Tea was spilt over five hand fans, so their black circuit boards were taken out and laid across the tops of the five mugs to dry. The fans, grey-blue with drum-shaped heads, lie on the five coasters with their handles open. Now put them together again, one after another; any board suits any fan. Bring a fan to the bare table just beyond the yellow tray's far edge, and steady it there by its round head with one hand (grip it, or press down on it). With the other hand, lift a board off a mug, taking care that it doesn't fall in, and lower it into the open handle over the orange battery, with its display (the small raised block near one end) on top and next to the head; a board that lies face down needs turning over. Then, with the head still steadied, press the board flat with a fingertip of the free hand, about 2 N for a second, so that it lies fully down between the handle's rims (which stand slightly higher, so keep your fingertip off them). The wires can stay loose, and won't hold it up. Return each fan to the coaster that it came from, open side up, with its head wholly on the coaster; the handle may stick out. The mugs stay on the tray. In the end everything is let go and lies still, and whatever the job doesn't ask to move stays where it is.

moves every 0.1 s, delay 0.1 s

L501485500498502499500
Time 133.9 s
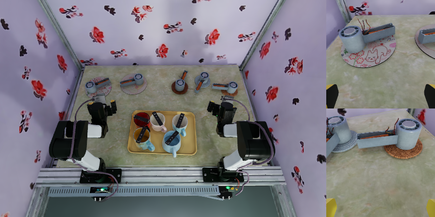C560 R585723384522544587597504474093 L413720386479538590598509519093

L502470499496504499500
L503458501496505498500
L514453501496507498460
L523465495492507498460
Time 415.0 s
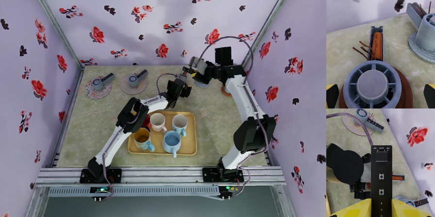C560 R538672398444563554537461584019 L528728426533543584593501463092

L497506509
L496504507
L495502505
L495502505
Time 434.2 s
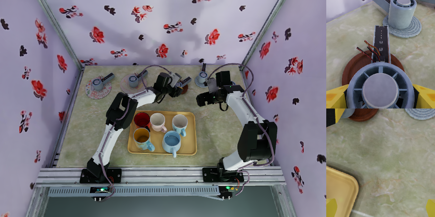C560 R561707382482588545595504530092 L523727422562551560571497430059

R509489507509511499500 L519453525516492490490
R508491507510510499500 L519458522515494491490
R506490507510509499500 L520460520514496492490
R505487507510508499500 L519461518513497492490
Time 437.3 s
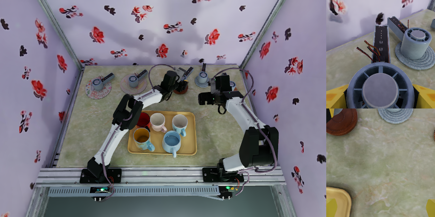C560 R564707383493583556599500512092 L529720430555540574581499441059

L498519499497500502490
L498521499497500502490
L498520499497500502490
L498520499497500502490
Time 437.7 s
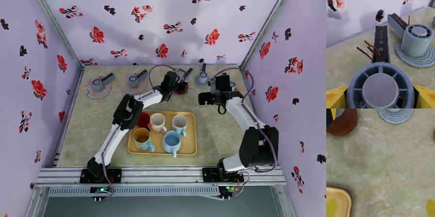C560 R564707383493583556599500512092 L529723430554541573580499441059

L498519499497500502490
L498518499497500502490
L498518499497500502490
L498518499497500502490
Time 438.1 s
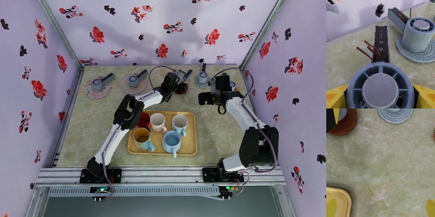C560 R564707383493583556599500512092 L529726430554543573581499441059

L498517499497500502490
L498518499497500502490
L498518499497500502490
L498518499497500502490
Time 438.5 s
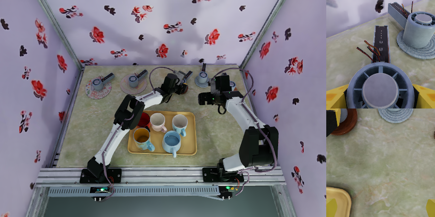C560 R564707383493583556599500512092 L529728430553544572581499441059

L498518498497500502490
L497517498497500502490
L497517498497500502490
L497520498497500502490
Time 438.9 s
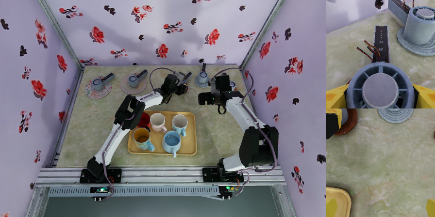C560 R564707383493583556599500512092 L529730430553545572581500441059

L497522498496500503490
L497524497496500503490
L496527497495500504490
L496530496495500504490
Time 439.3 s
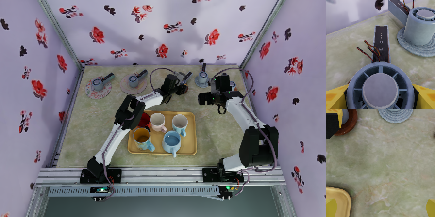C560 R564707383493583556599500512092 L529730430553544572580500441059

L495531495494500504490
L494534494493500505490
L494537493492500505490
L494539493492500506490
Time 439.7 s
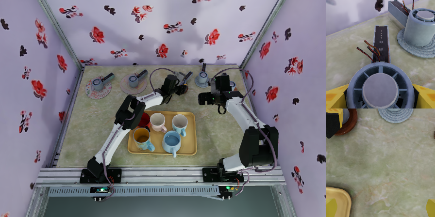C560 R564707383493583556599500512092 L530730430554543573580500441059

L493542493491500506490
L500500500500500500490
L500500500
hold
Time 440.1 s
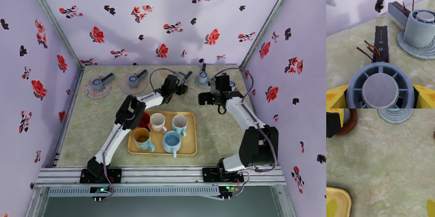C560 R564707383493583556599500512092 L530730431554542573580500441059

hold
L500501500500500500534
L500501500500500500534
L499502499499500500529
L498506498
